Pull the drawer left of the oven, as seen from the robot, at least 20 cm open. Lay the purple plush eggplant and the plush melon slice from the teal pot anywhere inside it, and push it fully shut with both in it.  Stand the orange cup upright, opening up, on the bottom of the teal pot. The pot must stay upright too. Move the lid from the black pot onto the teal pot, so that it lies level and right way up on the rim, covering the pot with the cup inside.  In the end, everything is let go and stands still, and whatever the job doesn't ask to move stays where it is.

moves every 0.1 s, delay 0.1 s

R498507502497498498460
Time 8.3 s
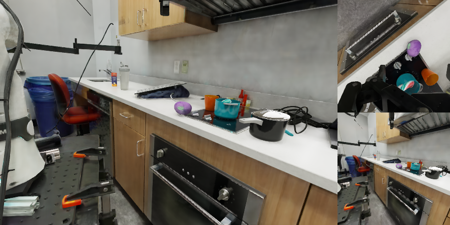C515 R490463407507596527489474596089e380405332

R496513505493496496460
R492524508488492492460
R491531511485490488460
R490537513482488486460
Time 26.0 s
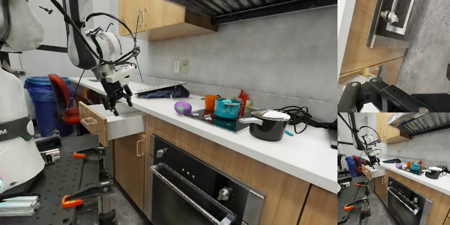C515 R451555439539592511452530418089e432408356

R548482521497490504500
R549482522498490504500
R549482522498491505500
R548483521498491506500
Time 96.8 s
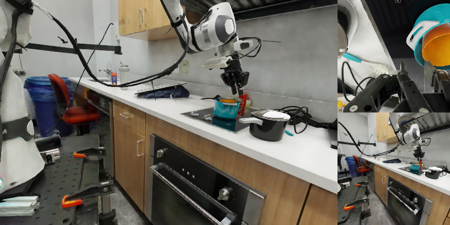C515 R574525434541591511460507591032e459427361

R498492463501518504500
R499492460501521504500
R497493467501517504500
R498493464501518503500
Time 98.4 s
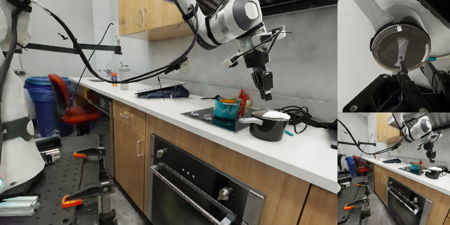C515 R584523398539591491520501598032e458424357

R499502493501507503500
R499503493501507503500
R499503496501505503500
R498502498501503503500
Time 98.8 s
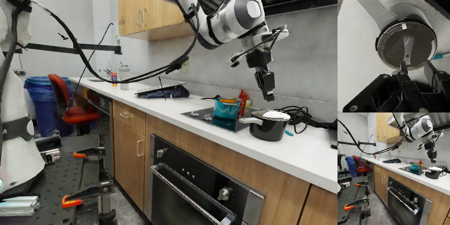C515 R585523396539592489525501597032e458424357

R497502500501502503500
R497502501501502503500
R497502501501502503500
R497502501501501504500
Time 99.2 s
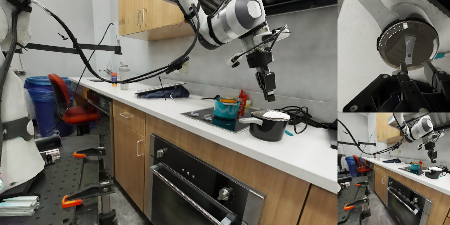C515 R585524395538592489527500596032e458424357

R498501502501501503500
hold
hold
hold
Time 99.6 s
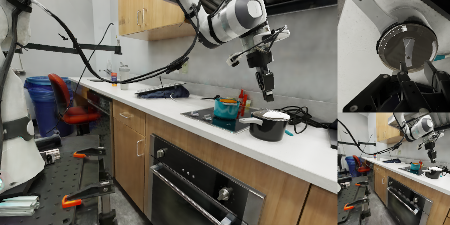C515 R584524396536593489529500596032e458425357

hold
hold
hold
hold
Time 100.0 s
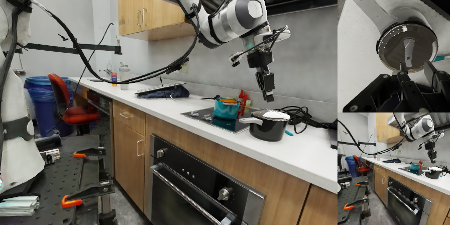C515 R584524396536593489528500596032e458425357

hold
R499503497
R499505494
R500509494
R501513495
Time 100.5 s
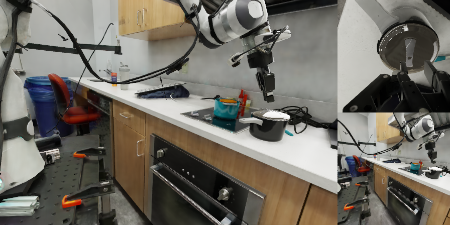C515 R585524395535593489528501596032e459425357

R503515496
R504515498
R506513499
R508511500
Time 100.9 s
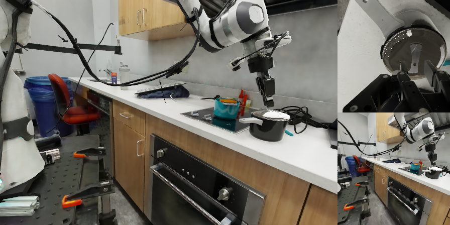C515 R584529394534593488529502596032e460426357

R509509500
R509509500
R509509500
R508506501
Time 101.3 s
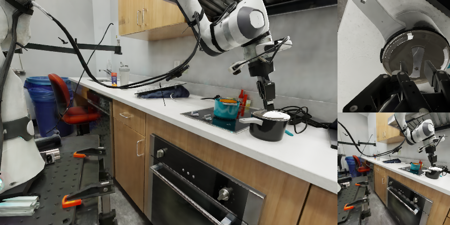C515 R585532393533594488529502596032e461428358

R507504501
R506501501
R506500501
R506499501
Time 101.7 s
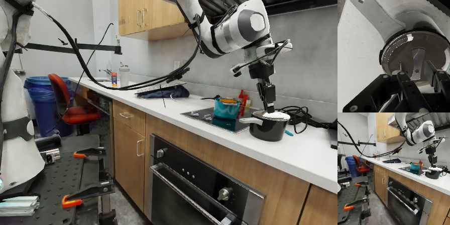C515 R585533393533594488529502596032e462429358

R505500501
R504500500
R503501499
R501501498
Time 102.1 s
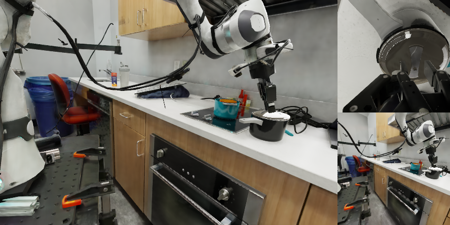C515 R587533394535593490528500596032e462429358

hold
hold
hold
R498500501
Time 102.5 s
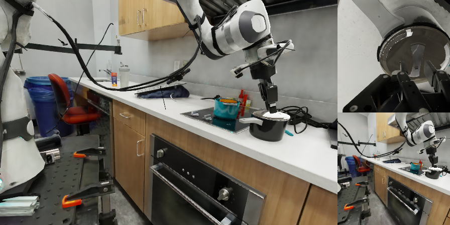C515 R587533393536593489528500596032e462429358

R498500501
R498500501
R498500500
hold
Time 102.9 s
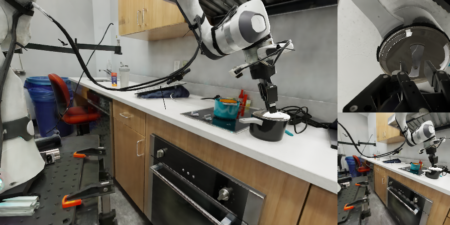C515 R587533393536593489527500596032e462429358

hold
hold
hold
hold
R499499500500501500469
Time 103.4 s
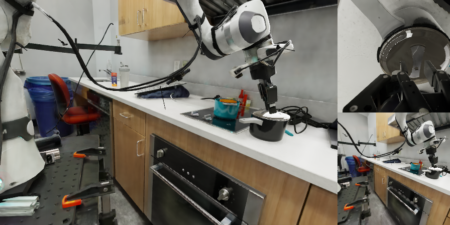C515 R587533393536593490528500596032e462429357

R499498500499501500469
R499499500499501500471
R499499500499501500481
R499499500499500500489
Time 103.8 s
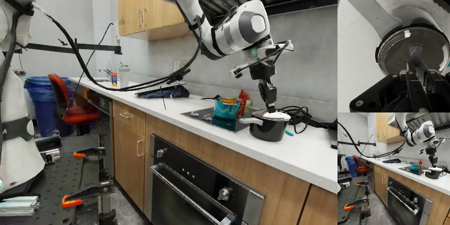C515 R587533393536593489528500596012e462429357

R499499500499500500489
R499499500500500501489
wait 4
R499488500
R499477500
R496471509
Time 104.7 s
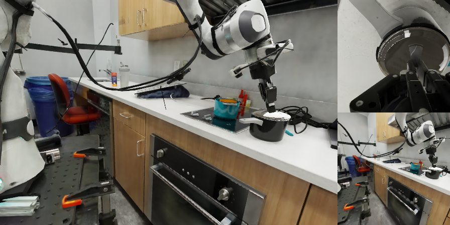C515 R587532393536593489529501596012e462429357

R493469519500500502490
R489479532
R487489542
R488497539501500503490
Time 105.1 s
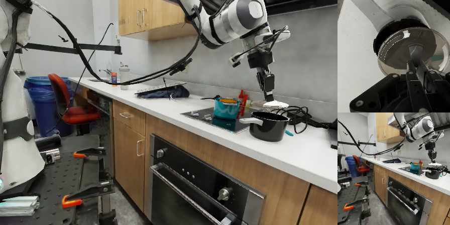C515 R585524398535593488528502596012e459426359

R489502540
R490503541
R492504541501501502490
R492505544
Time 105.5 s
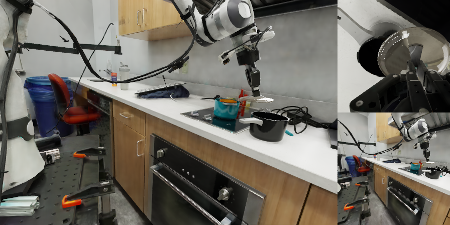C515 R579522410534593488528503596012e457426363

R493506546501501502490
R495507544
R496507545500501502490
R496507546
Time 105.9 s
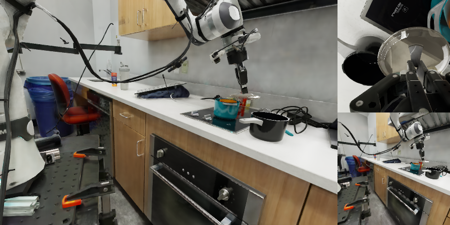C515 R574522423532594488528503596012e457427367

R497507544500501502490
R498508541
R500509536
R502510530
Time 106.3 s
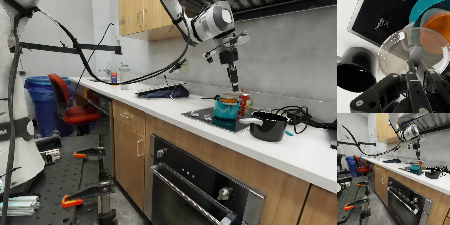C515 R569522435531594487527504596012e457430372

R503510525501501501490
R505509519
R505509516
R505509514
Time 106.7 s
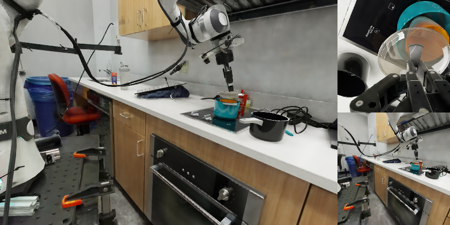C515 R568523442530595487527504596012e458433375

R505510514
R504510514
R504510514
R504510513
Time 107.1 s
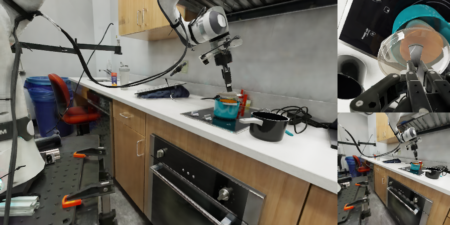C515 R567524444530595487527504596012e458435377

R505508510
R506507507
R507506505
R507506504
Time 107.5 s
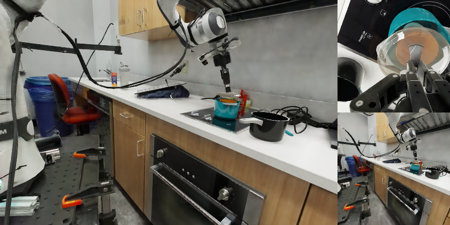C515 R566525446530595488527504596012e458436378

R506506504
R505506504
R504505503
R503502502
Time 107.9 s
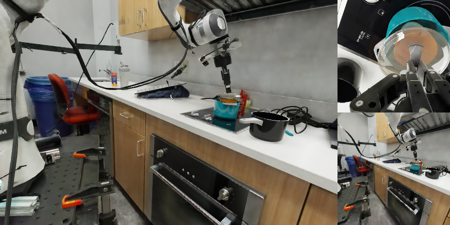C515 R567526447529595488528504596012e459437378

hold
hold
hold
hold
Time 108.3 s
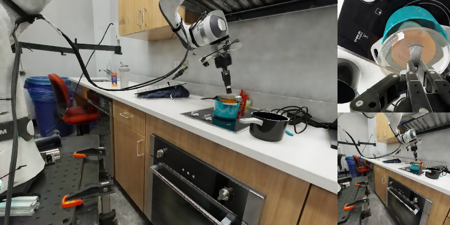C515 R568527448529595488528503596012e460439379

hold
R499500498
R499500498
R499500498
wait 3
R498500499
R497501501
R496501502501499501490
R497501502
R498501502
R499502501
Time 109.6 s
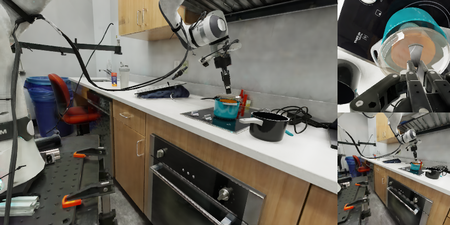C515 R568527448529595488528504596012e460438379

R499503501
R499505501
R500507501
R500508501
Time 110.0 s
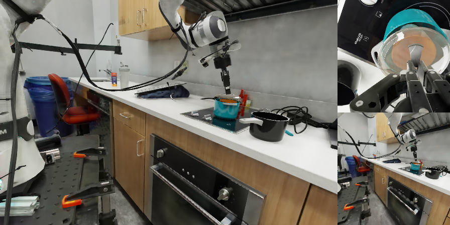C515 R567528448529595488528504596012e460438379

R501509502
R502510503
R503511504
R504510504502500498490
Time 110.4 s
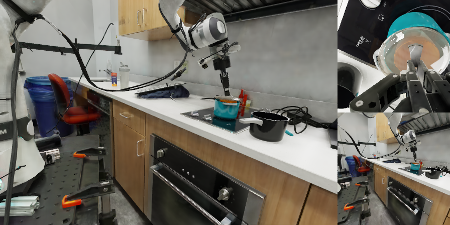C515 R566530447527595487528505596012e460439379

R505508504503500498490
R506506504503500498490
R506504504502500498490
R505503504
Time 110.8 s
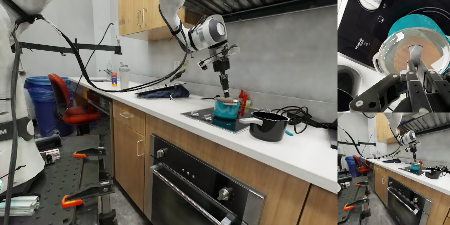C515 R566531447527595487528505596012e460439379

R505503505
R505503505
R505502504
R504502502
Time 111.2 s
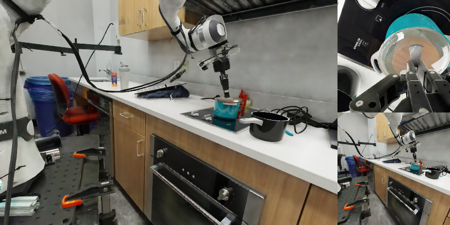C515 R566532448528595488528503596012e460439379

R503501501
R502501500
R502501500
hold
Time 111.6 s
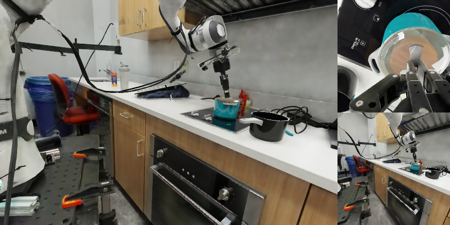C515 R567532448529595489528503596012e460439379

hold
hold
hold
hold
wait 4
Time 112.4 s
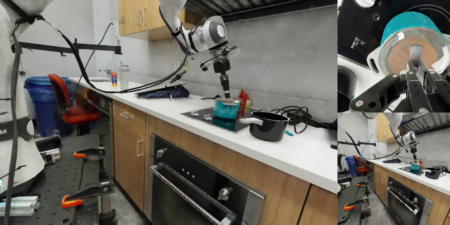C515 R567532448529595489528503596012e461440379

hold
R499499500500500500520
R499499500500500500520
R499499500500500500519
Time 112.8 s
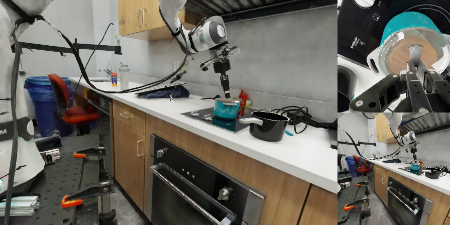C515 R567532448529595489528503596016e461440379

R500498499500500500511
R500498499
R500498499
hold
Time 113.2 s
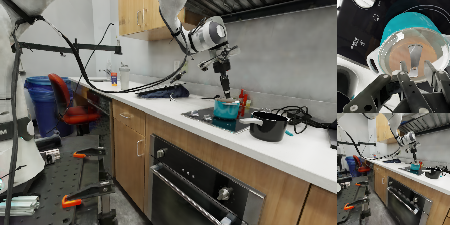C515 R567532448529595489528503596031e461440379

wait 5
R499489499
R499479499
R495472496
R490468492
R480472485499499502540
